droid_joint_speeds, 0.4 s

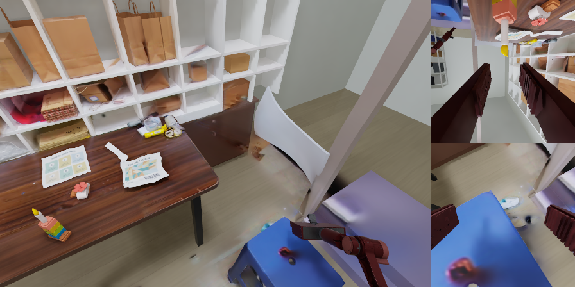R joints 118 -78 -86 -78 18 52 -7, 609 -390 -154, 61 2 -79, -1 -100 -4, 92. L joints 50 77 -143 -99 -74 111 -120, 441 573 177, 67 -70 -25, 72 70 -1, 30. Base. Camera 182 1 692, 75 -1 -66, -1 -100 1

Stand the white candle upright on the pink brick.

[0.00, 0.00, 0.00, 0.00, 0.00, 0.00, 0.00, 0.00, -0.02, -0.22, -0.12, -0.06, -0.20, 0.15, -0.19, 0.67, 0.000, 0.000, 0.013]
